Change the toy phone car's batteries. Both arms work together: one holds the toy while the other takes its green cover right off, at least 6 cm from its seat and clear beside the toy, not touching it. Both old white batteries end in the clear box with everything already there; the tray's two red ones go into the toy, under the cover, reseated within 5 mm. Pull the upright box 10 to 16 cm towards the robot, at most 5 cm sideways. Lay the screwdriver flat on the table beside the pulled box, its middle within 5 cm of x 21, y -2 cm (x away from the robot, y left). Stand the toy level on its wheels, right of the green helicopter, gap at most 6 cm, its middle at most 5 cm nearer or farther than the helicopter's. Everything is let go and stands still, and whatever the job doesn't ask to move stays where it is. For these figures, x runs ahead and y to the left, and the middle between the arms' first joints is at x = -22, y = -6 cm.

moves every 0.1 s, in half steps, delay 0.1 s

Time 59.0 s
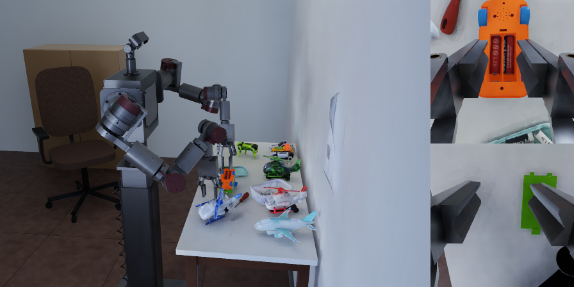C521 R495717654504598518596501474042e458670601 L514696686501592461403511523031e502628782

R534512466478500504500 L505508507436500525522
R529510473480498504500e533472506 L507512509437500527532
R525508475482498504500e529474507 L507512511439500529522
R517502486492500501500 L497512508458498523520
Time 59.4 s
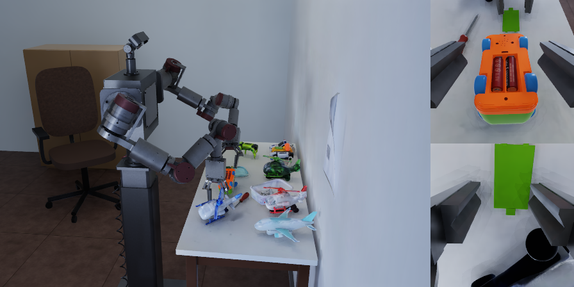C521 R501720647500600502597501474042e465664604 L515695685485563424403507524068e499648808

R506500497 L494508505474496519509
L496504502487500508505
L498502500496498504500
hold
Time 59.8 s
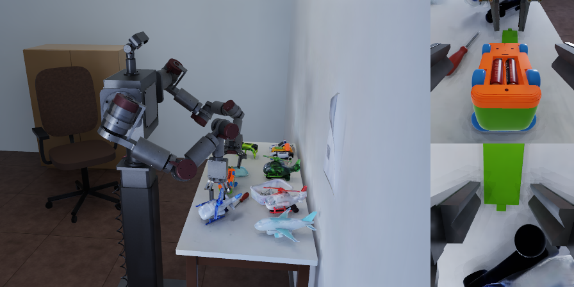C521 R502720646499600500597501474042e467662604 L515696687481547414402501522082e493657814

hold
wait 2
R498508502 L498514498502500500500
R496516504 L496530498504500500500
R496518502500502500500 L499542506
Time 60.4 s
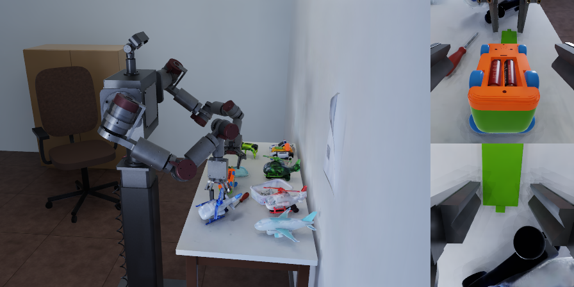C521 R503721646500600500597500474042e467663604 L515698686481548414402501522082e493658814

R496518502 L501550512
R498516500 L501544512
R500516500 L499532510
R500510500 L499516506
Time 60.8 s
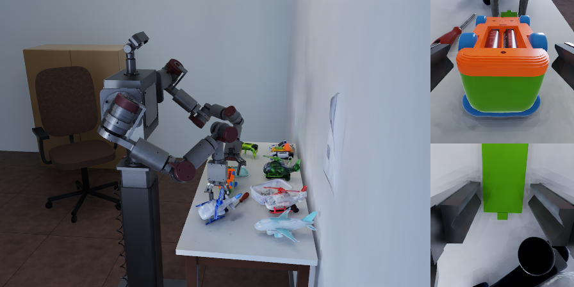C521 R502724647500600500596500474043e465664604 L515707688481549415402501522082e491660813

L500504502
hold
hold
hold
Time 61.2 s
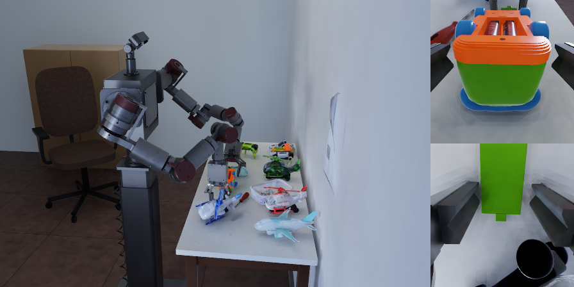C521 R503724646500600500597500474045e465664604 L515708689481549415402501522082e490660813

R498498500
R498496500
R498498498498502500492 L500500500502500500492
R500500500498500500492 L500500500502500500492
R500500500500500500484 L500500500500500500484
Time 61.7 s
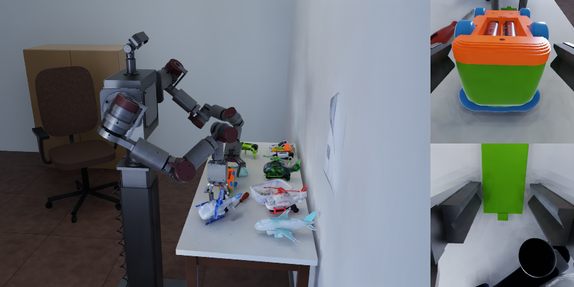C521 R502724646500600500596500473040e465664604 L515708689481549415402500521078e490660813

R500500500500500500486 L500500500500500500484
R500502500500500500490 L500500500500500500484
R500502500500500500491 L500500500500500500484
R500502500500500500492 L500500500500500500484
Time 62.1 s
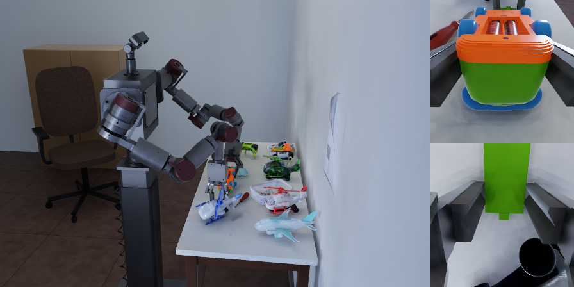C521 R502724647500600500596500473035e465664604 L515708689481549415402500522060e490660813

L500500500500500500492
L500502500500500500492
L500500500500500500492
hold
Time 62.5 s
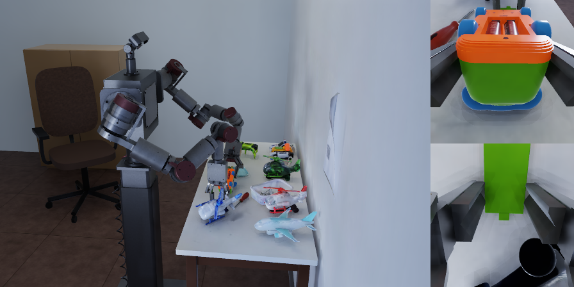C521 R502724647500600500596500473035e466664605 L515708689481549415402500522060e490660813

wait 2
R500492500
R500482498
R502464504
R505452509
R506440515
R506432519
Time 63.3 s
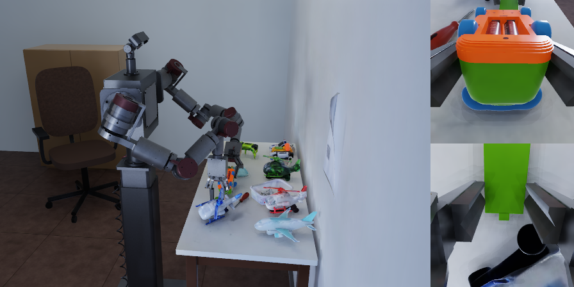C521 R502717647499600499596501473035e468661606 L515708689481549415402500522060e490660813

R512436531504500498490
R515448541508498497490
R521464560517496494490
R524476574527496493490
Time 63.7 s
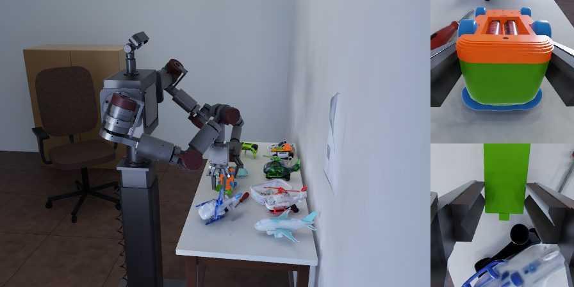C521 R505705654501600504596500474034e472654611 L515708689481549415402500522060e490660813

R525484580529496493490
R526488584529496493490
R523492578525496493490
R518496568522496496490
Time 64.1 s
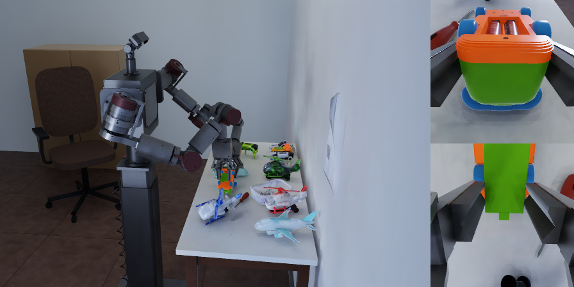C521 R511701671507597524597499476034e471655613 L515708689481549415402500522060e490660813

R512504549512498497490e485508526
R506512534e487502530
R500508518
R499500506
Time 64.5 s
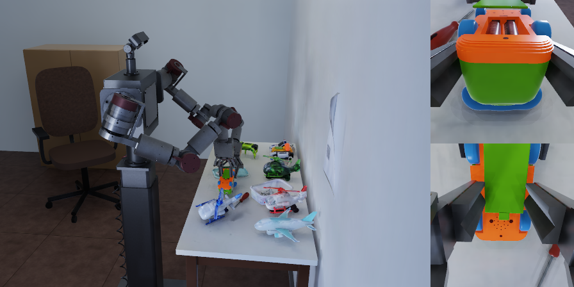C521 R513702680508594532597499477034e469656617 L515708689481549415402500522060e490660813

hold
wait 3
R501506506498500502490
R503510510
R503508510
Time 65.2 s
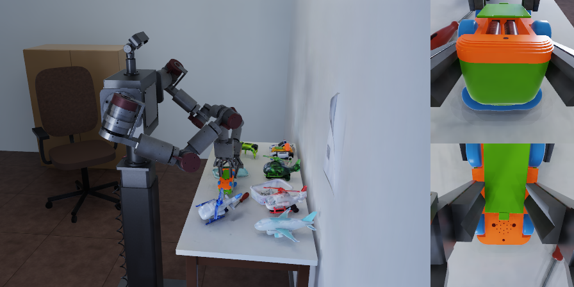C521 R513703682507595531597500477034e469656618 L515708689481549415402500522060e490660813

R501510508500498502490
R500506504
hold
hold
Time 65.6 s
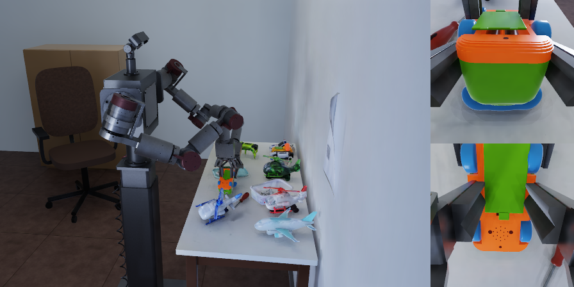C521 R514704683507595531598500478034e469655619 L515708689481549415402500522060e490660813

hold
R496502502
R492506503
R494510503
R498512504
R500508502
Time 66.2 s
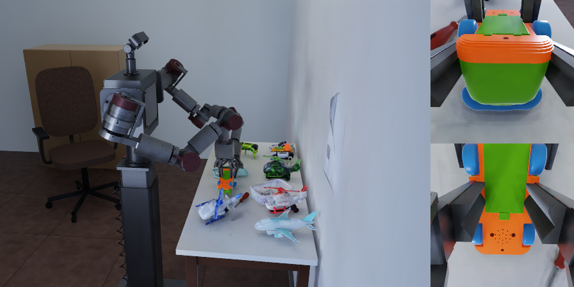C521 R513705684507595532597500478034e469656619 L515708689481549415402500522060e490660813

R498504500
hold
R498504500
R498504500
R498504498
R498504498
R498504500
R498496496
R495488494
R498492496
hold
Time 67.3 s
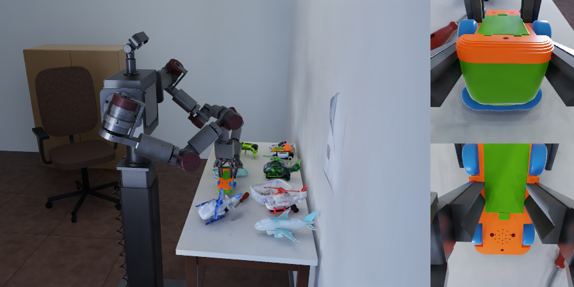C521 R513705683506595531598501478034e469655619 L514708689481549415402500522060e490660813

hold
hold
R500498498
R500496498
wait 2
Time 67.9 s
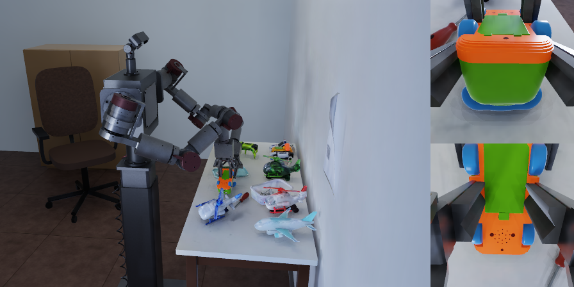C521 R513705683506595531598501478034e469655619 L514708688480549415403500522060e490660813

hold
hold
R498500498500500500514
R500500498500500500509
R500500500500500500505
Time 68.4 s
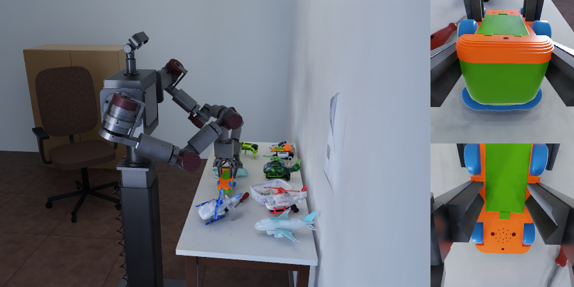C521 R512704683506595531598501478040e469655619 L514708689481549415403500522060e490660813

hold
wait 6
R499486494
R497470490
R506454479502504498500 L501488510
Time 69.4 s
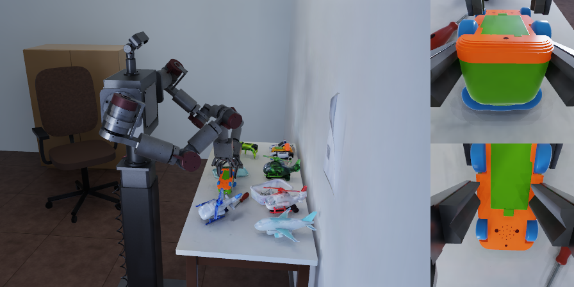C521 R511703682506595531598501479044e469655619 L514708689481549415402500522060e490660813

R516444468504508496500 L502478522
R550470446515528488494 L508464537499500490490
R581498430526546481494 L511452547498502482490
R575526431522544483494 L521448562499504460490
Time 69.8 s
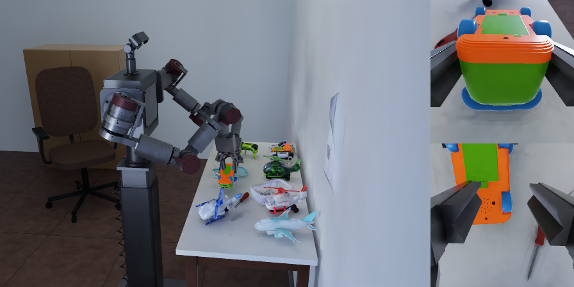C521 R519693675518591538594496465040e469656613 L515702694483549415403505523060e490659820

R561542439519538488500e440562454 L528440571499508440490
R537562458509520495500 L532458569507514417490
R517576474 L533470559513516404490
R509558487 L530478553519518399490
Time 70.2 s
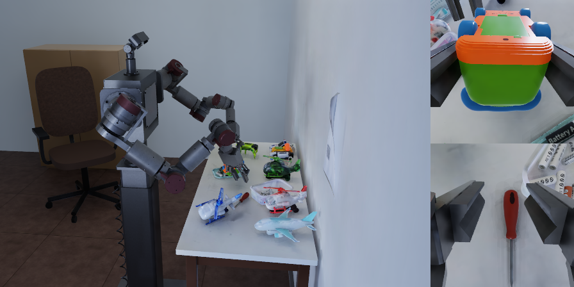C521 R531703665533585542584495445036e460668604 L521691707502554416420551531060e488656836

R503540492 L528482549521520399490
R500520496 L527490547533524402490
R498506498 L519500546546524410490
L521500544552526412490
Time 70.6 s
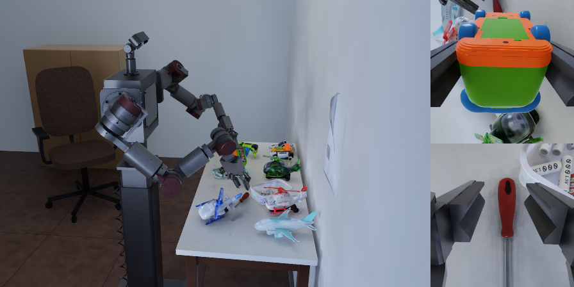C521 R532709664532585542583495445036e457670602 L526689717531559425479581555060e484654843

L523496542555526413490
L521494540564528424490e533490458
L519500540571528436490e551480436
L519490528558522447490
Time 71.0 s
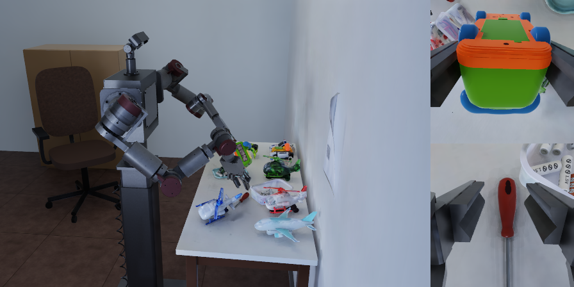C521 R532709664532585542583495445036e457670602 L531690727554563444536542583060e489652838

L514492521548518458490
L510492513531512472490
L505494507518508484490
L502498504509504493490e497510490
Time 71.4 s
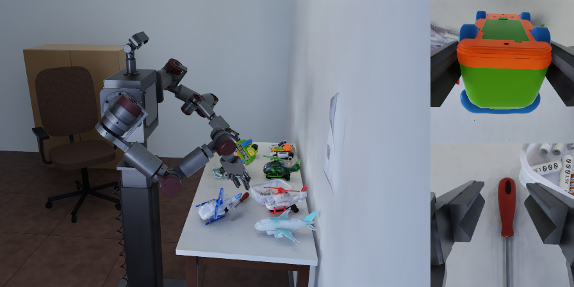C521 R532709664532585542583495445036e457670602 L534689732565563457553503585060e495649829

Le493514495
hold
hold
hold
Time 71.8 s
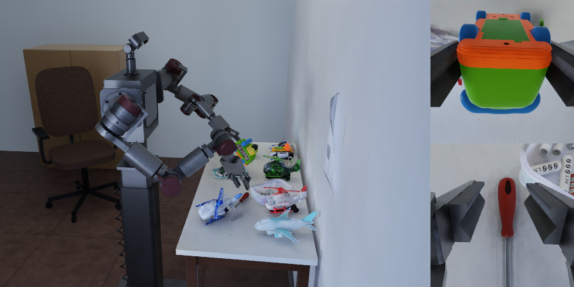C521 R532709664532585542583495445036e457670602 L534688732566562457555500584060e495650828

hold
R501512492500498500500
R500522484500494500500
R500534486
R503542494
R500538498
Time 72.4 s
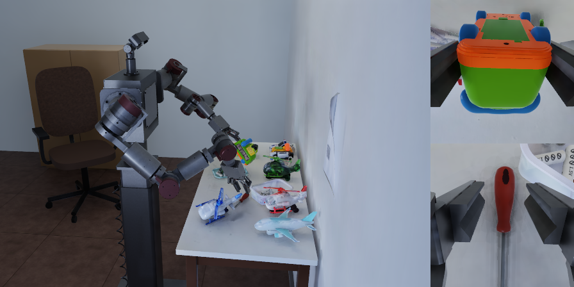C521 R532715662532585543585495447036e455672600 L534688732566562457555500584060e495650828

R500530498
R500524498
R500520500
R500510500500500500465
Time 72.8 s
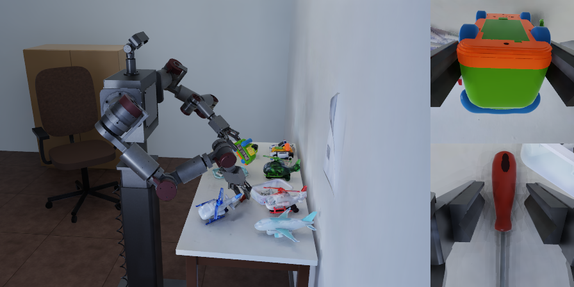C521 R533720661532585543585495447036e453673599 L534688732566562457555500584060e495650828

R498502500500500500465
R498500500500500500478
R500500500500500500481
R500500500500500500481
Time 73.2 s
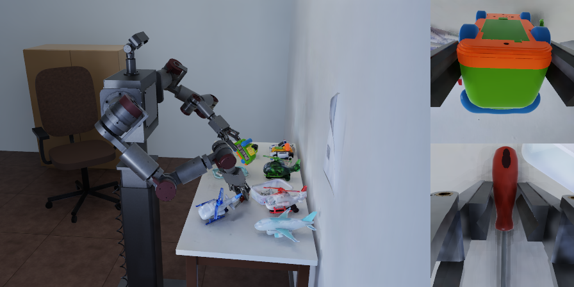C521 R533721661532585543585495447021e452674599 L534688732566562457555500584060e495650828

R500500500500500500481
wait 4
R492492503
R483482506
R472474521500508500490
R464466536500516500490
R479472561500526500490
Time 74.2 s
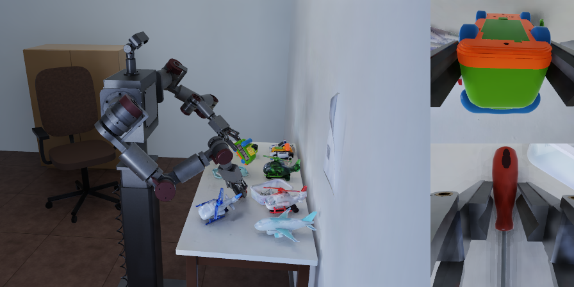C521 R529717663534585541582495443021e451674602 L534688732566562457555500584060e495650828

R496484575500534500490
R511490593500540498490
R522494604500548498490
R521496600500544498490e512460591
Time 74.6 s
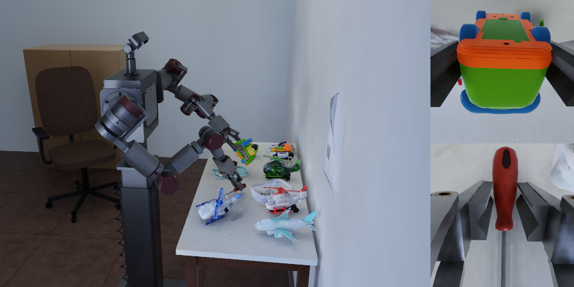C521 R529716678543585529560496420021e448673617 L534688732566562457555500584060e495650828

R521500592500540498490e523450580
R524510566498520496490
R517524546
R510526521
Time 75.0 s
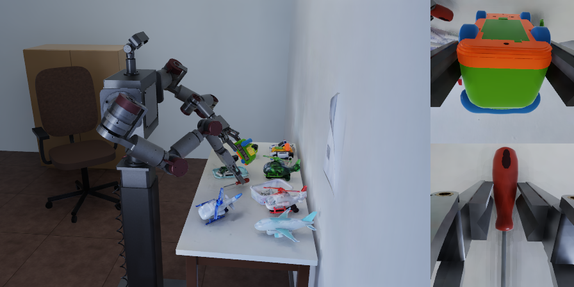C521 R533718694550585518541495409020e451665632 L534688732566562457555500584060e495650828

R503522508e515500486
R500512502e514502484
hold
hold
